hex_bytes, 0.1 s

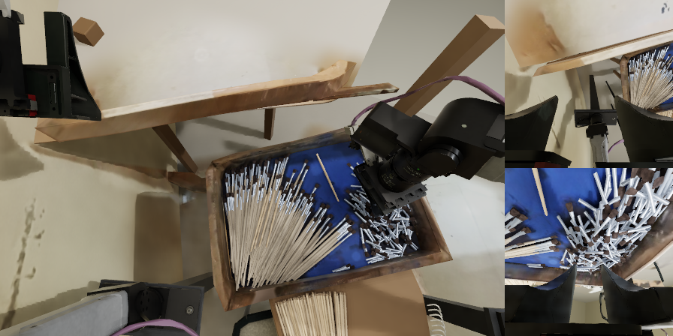R 257 507 98, 2 100 -3, 92 -1 40, 38. L -257 258 180, 4 88 48, 100 0 -8, 87. Camera 577, -3 94 34, 100 3 0

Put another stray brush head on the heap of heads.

80E809825804809803A60800800800800800800000
